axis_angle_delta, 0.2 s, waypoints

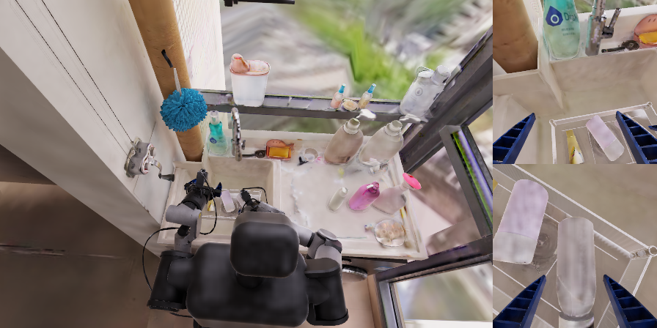R 406 16 -95, 49 25 -84, 55 -83 7, 73. L 438 205 103, 81 -15 -57, -16 -99 3, 102. Camera -90 11 1187, 51 2 -86, 6 -100 2

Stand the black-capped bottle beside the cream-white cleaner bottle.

right position: 0.8 0.3 -1.5; rotation: 0.08 0.98 0.19 0.1; gripper: 6.4
